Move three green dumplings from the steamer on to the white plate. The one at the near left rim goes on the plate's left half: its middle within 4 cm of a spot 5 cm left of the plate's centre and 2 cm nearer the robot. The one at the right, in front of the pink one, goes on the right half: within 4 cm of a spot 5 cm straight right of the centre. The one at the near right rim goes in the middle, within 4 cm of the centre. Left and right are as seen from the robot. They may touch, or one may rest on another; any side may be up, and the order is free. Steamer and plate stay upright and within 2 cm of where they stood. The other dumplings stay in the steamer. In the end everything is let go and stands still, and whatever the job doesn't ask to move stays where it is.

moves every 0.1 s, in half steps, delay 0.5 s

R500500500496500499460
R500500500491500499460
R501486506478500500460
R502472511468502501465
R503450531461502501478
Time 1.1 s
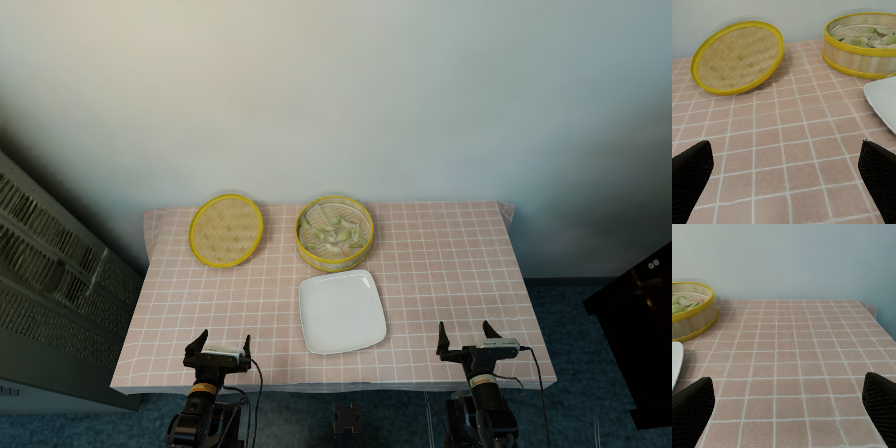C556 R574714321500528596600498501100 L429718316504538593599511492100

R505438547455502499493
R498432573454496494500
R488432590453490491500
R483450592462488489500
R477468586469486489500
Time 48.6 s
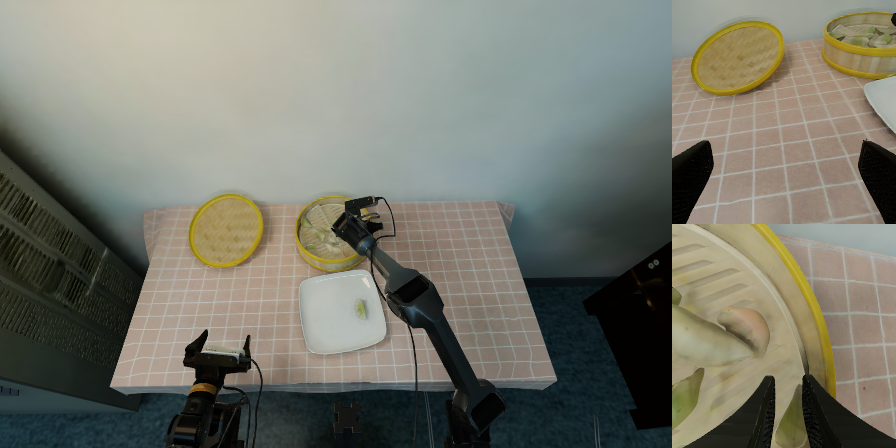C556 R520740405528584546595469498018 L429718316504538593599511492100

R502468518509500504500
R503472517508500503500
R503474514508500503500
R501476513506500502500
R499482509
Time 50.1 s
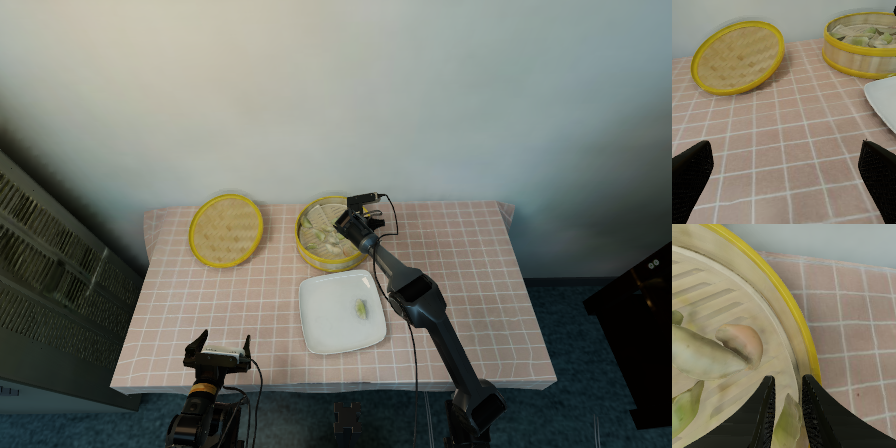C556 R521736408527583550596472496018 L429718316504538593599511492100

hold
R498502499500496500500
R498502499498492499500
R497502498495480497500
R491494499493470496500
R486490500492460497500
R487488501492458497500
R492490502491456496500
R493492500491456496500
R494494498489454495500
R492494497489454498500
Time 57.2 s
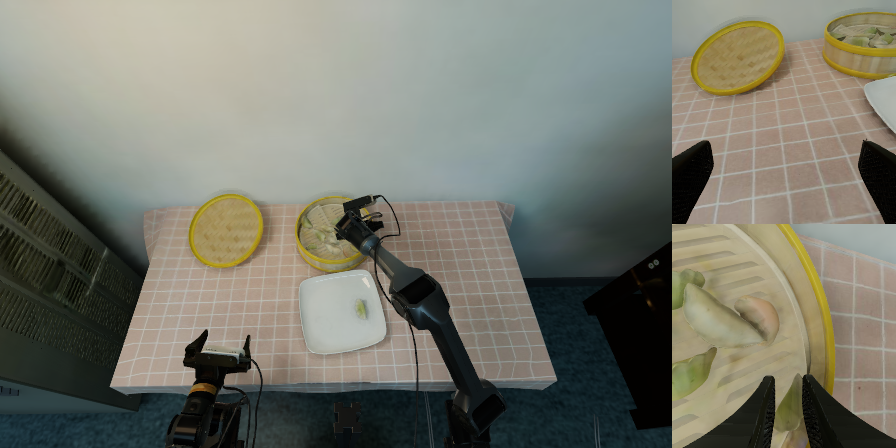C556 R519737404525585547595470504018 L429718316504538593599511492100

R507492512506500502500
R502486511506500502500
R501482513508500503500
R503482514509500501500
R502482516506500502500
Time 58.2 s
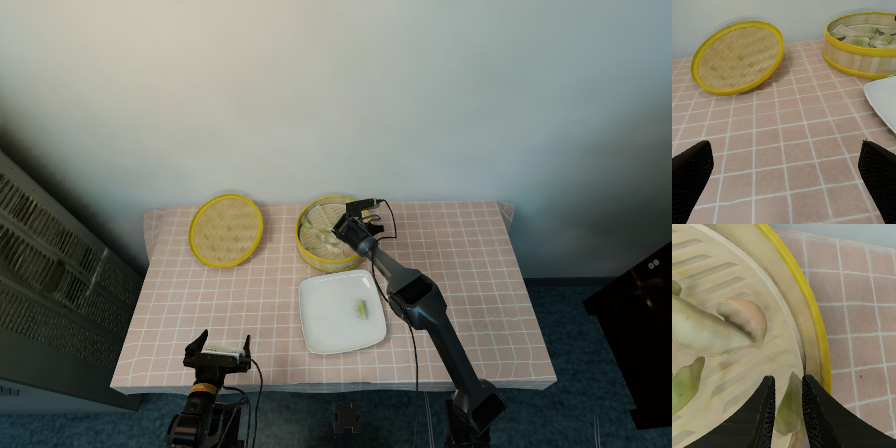C556 R520739403528584546595470496018 L429718316504538593599511492100

hold
hold
hold
hold
hold
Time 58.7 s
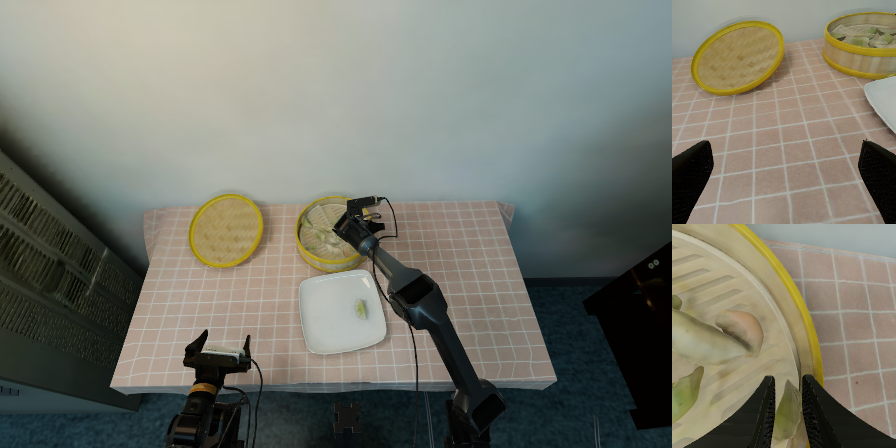C556 R521737405528583548596471495018 L429718316504538593599511492100

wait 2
R502502501
R502506501
R503510502
R503516502
R503514502
R503516502
R504520501
R504520501
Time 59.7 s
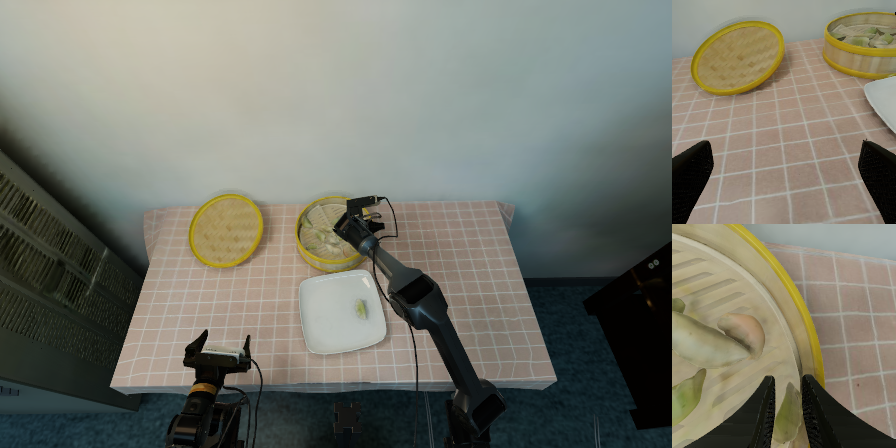C556 R520737405527583549596471496018 L429718316504538593599511492100

R504516501
R504512501
R504512501
R504512501
R504512501
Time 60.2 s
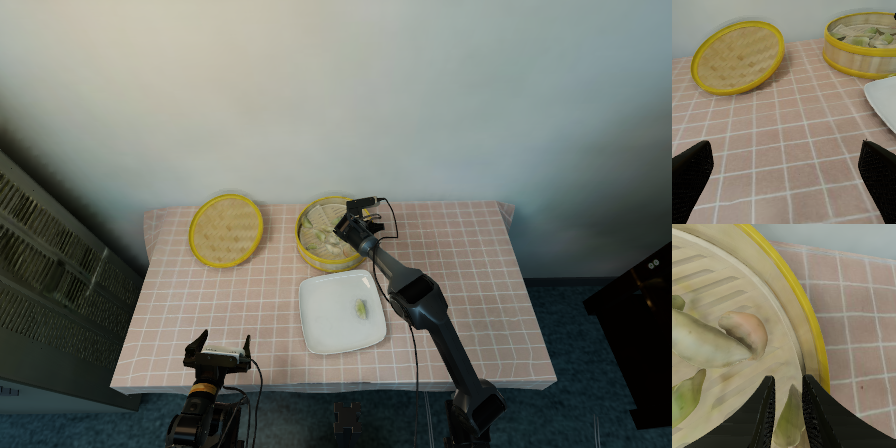C556 R520739405527583549596471496018 L429718316504538593599511492100

R504512501
R503510499
R503508499
R503506499
R504504498
R504504498
R504504498
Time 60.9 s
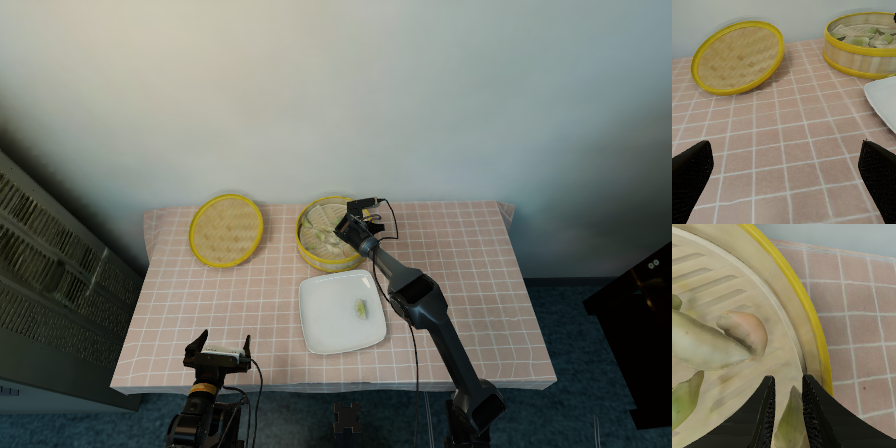C556 R521739406526583549596472496018 L429718316504538593599511492100

R503504499
hold
R498484499504502501500
R494466501509500504500
R493466500508500503500
R492464497506500502500
R490468493506498502500
R489470488505498503500
R487476484
R485482483
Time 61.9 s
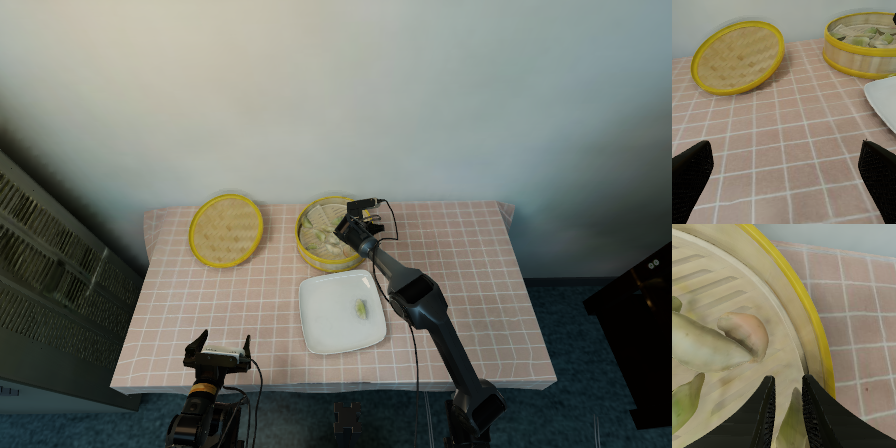C556 R521739406527582551596472495018 L429718316504538593599511492100

R486490486
R487496491
R487498494
R489500495
R491504496
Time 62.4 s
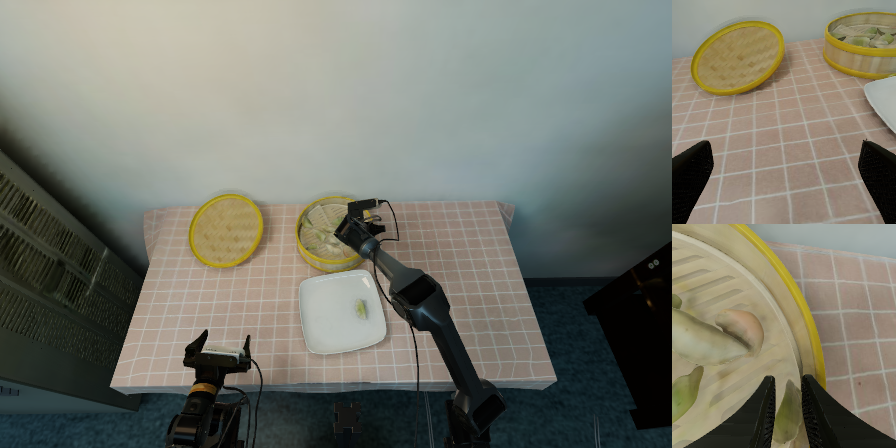C556 R521738404527582551596472494018 L429718316504538593599511492100

R491502496
R491498496
R492498494
R492498494
R492498494
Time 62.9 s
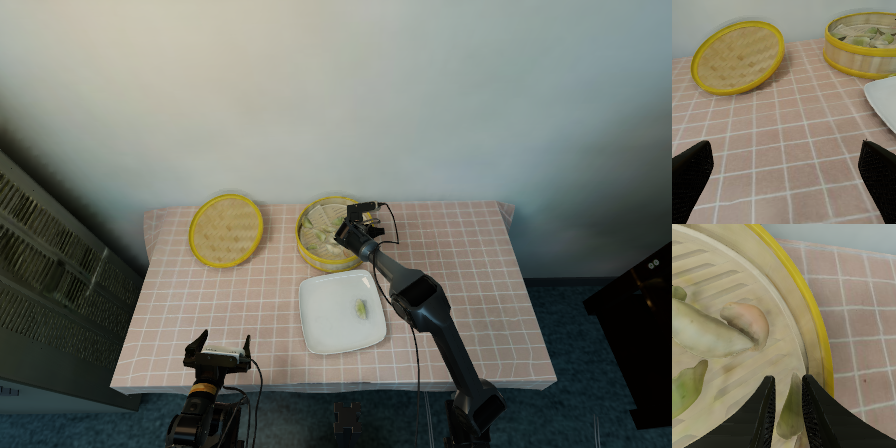C556 R520739403526581552596473494018 L429718316504538593599511492100

R492498494
R492498494
R493498496
R495498497
R497498498
R497498498
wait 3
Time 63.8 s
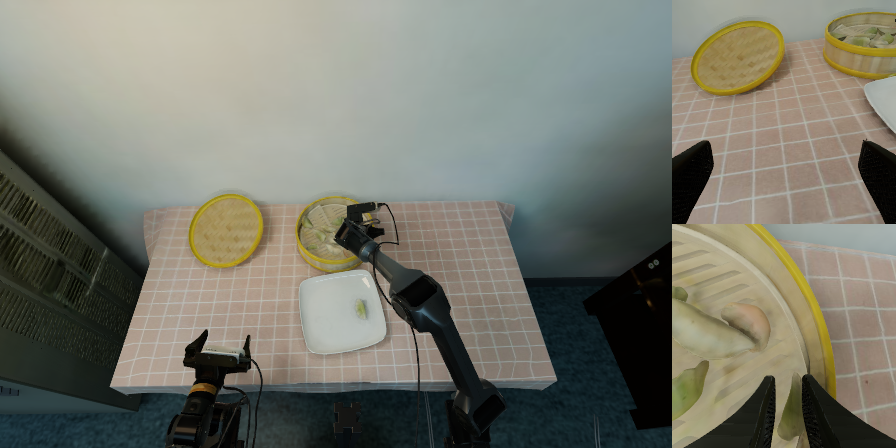C556 R520739403526581553596473494018 L429718316504538593599511492100

hold
R497502501
R494506501
R493506500
R492508502
R489508502
R486508503
R484508502
R486510503
R486510503
R488510504
R489510502
R489510502
R492510502
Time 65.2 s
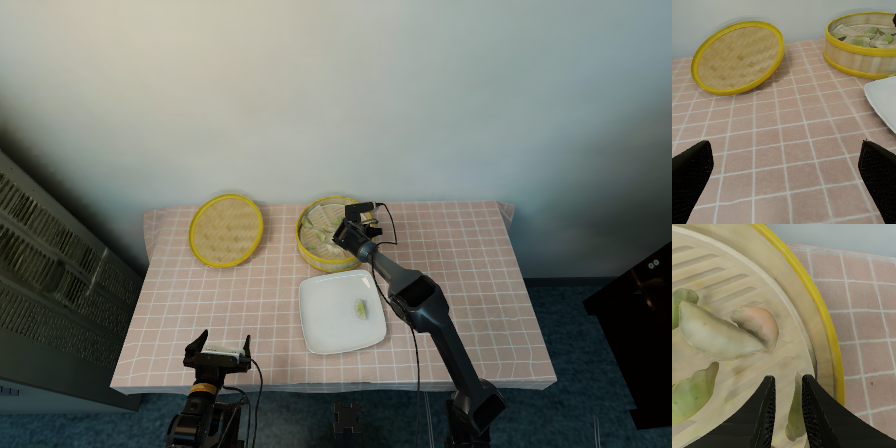C556 R518739404525581554596474494018 L429718316504538593599511492100

R497510501
R500510500
R502510501
R502510501
R502508501
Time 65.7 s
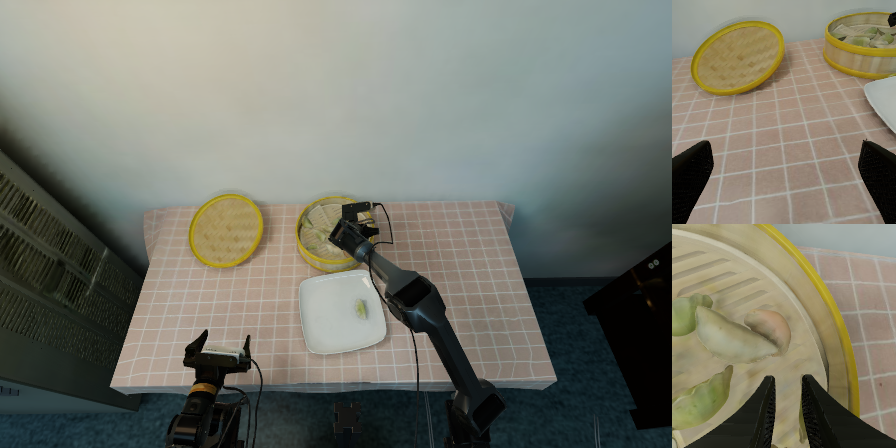C556 R516739404525581554596475494018 L429718316504538593599511492100

R503508499
R504508498
R504506498
R504506498
R504506498
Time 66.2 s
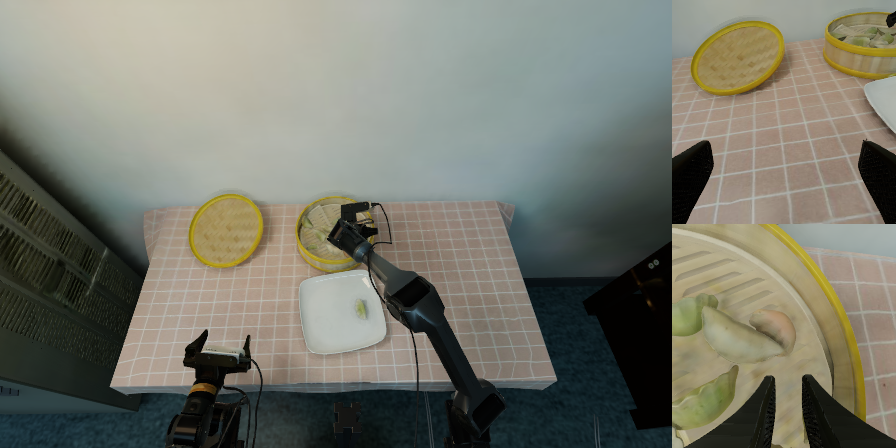C556 R515740405525581554596474494018 L429718316504538593599511492100

R504506498
R503504499
R501504498
R501504498
R501504498
R501504498
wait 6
R500500500
R497498501
R493498503
R489498502
R488498504
R488498504
R487496506
R481472514508498503500
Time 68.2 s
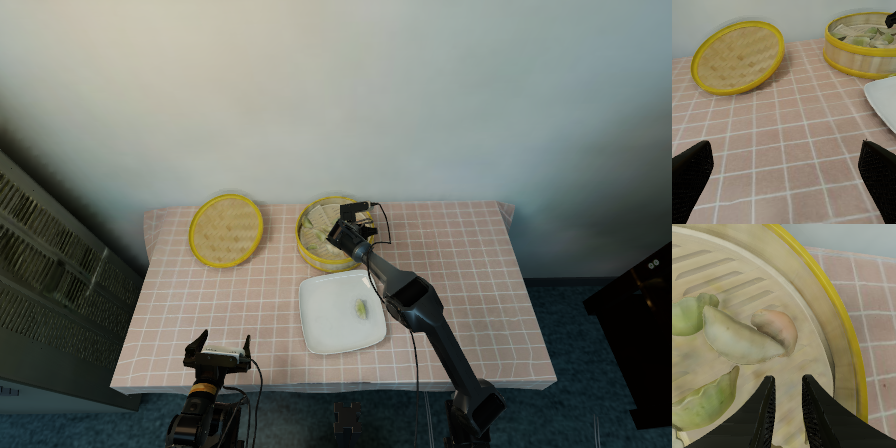C556 R515740405526581553596473494018 L429718316504538593599511492100

R481472514508496503500
R482474512507494504500
R482474512508494506500
R482474512508494506500
R482474512508494506500
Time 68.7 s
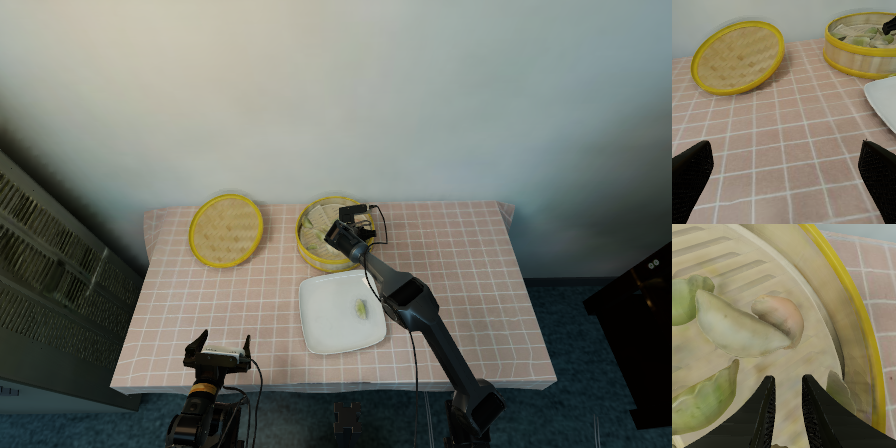C556 R515743404529582550595471493018 L429718316504538593599511492100

R482474512508494506500
R485474512508496506500
R488476511507496504500
R492478509507498504500
R497482508
R500484507
R502490504
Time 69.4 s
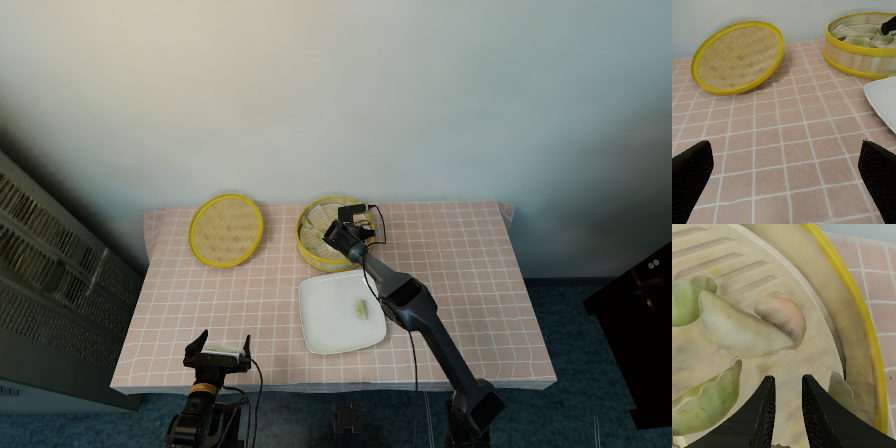C556 R514743404529582550595471493018 L429718316504538593599511492100

R503494502
R502496501
hold
hold
hold
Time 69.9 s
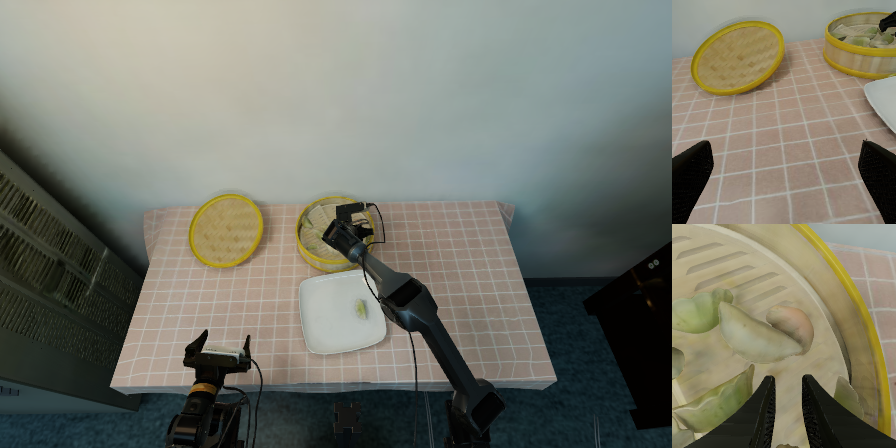C556 R512742405526581552596473494018 L429718316504538593599511492100

R503498499499496497500
R503496499498492496500
R504494498492480490500
R502492497490470486500
R505492496485462483500
R508492496483460482500
R516496498482458481500
R519500500482458481500
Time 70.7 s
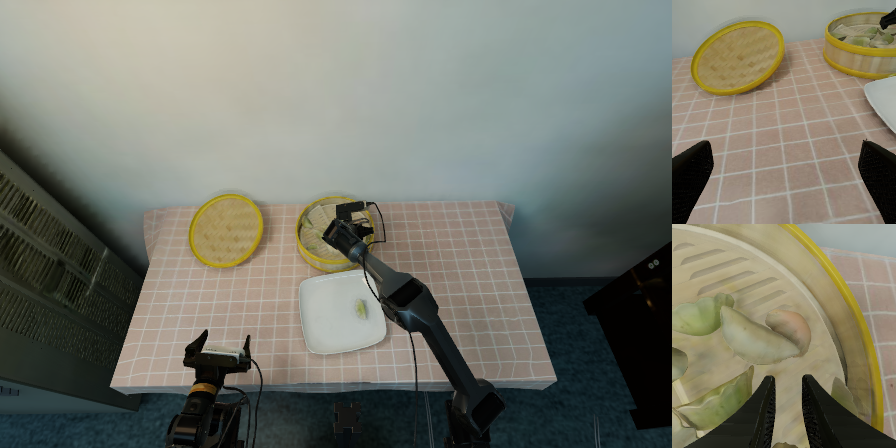C556 R512740405525581553596471498018 L429718316504538593599511492100

R521506504482458481500
R520510506482456481500
R520512506482456483500
R518510505482456483500
R516510505486464486500
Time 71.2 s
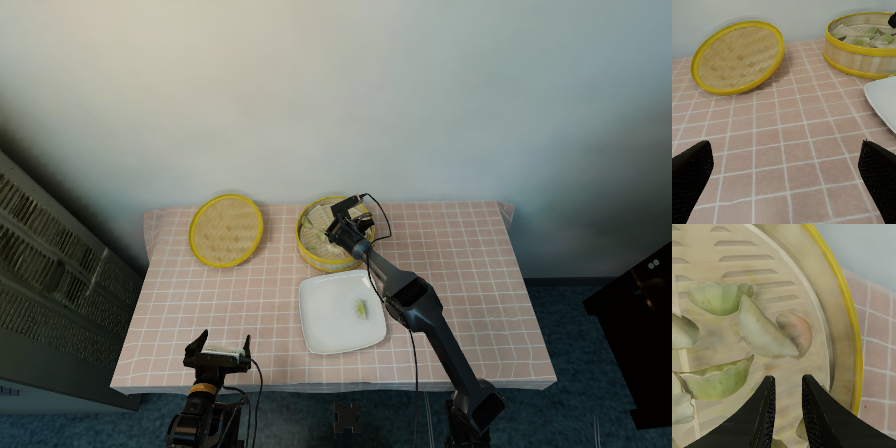C556 R513737404521583552588461527018 L429718316504538593599511492100

R512510503486470488500
R511512505492482494500
R511518505494490498500
R512528503496496499500
R512534503
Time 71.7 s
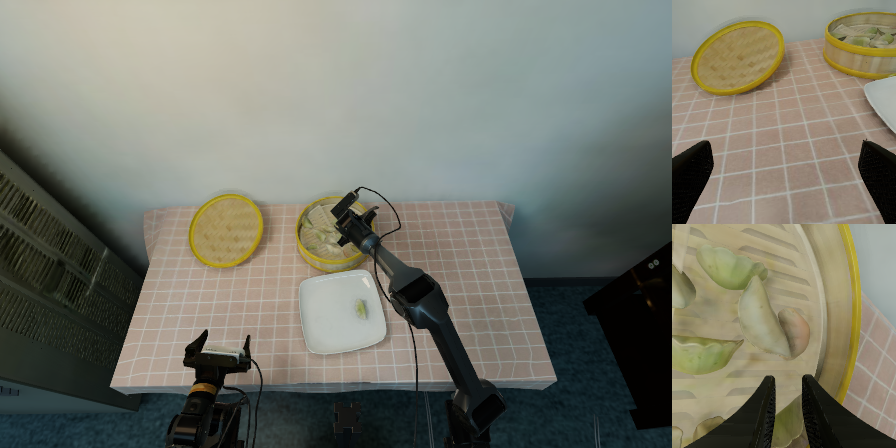C556 R517738406517586548569455556018 L429718316504538593599511492100

R512534503
R511532505
R509528504
R509526501
R508524498
